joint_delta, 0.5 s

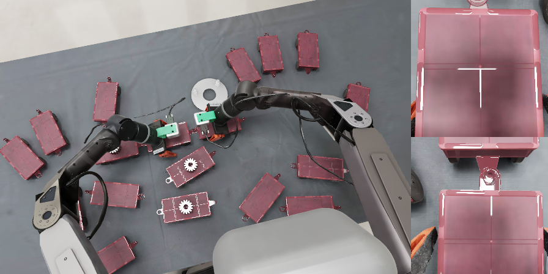R joints 22 164 -103 -3 -55 -33, 505 -10 38, 2 48 -88, 100 -2 1, 89. L joints -20 152 -104 -9 56 53, 497 136 19, -5 -49 -87, -100 4 3, 97. Camera 214 82 923, 28 -8 -96, -26 -97 0

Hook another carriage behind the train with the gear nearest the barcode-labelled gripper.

R534392651423475715502 L458547522486477433501
